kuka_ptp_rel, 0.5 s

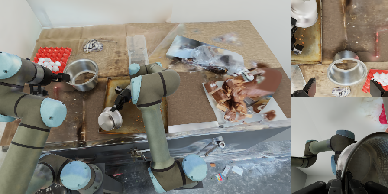R joints 102 -36 75 -25 -46 80, 359 132 128, -82 55 19, -16 10 -98, 10. L joints 72 -127 111 -103 -82 -15, 373 329 431, 48 -1 -88, 1 100 0, 87. Camera -111 -47 1051, 51 -2 -86, -6 -100 -1

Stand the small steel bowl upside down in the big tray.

R: PTP_REL {A1 -1.01, A2 -3.16, A3 1.05, A4 -6.06, A5 -0.32, A6 5.72}
R: GRIP(87.1)
